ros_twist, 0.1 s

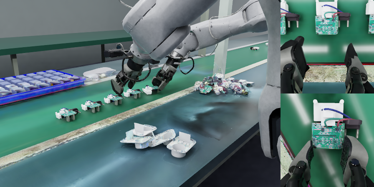R 556 -138 25, 24 49 -84, 90 -44 0, 45. L 538 96 76, 55 0 -83, 0 -100 0, 60. Camera -154 734 355, 65 -69 -31, -73 -69 0

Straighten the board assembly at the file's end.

right_twist: {linear: {x: 0.005, y: 0.009, z: 0.082}, angular: {x: 0.02, y: -0.01, z: -0.35}}
right_gripper: {position: 0.029}
left_twist: {linear: {x: -0.043, y: 0.151, z: 0.064}, angular: {x: 0.01, y: -0.28, z: 0.02}}
left_gripper: {position: 0.076}
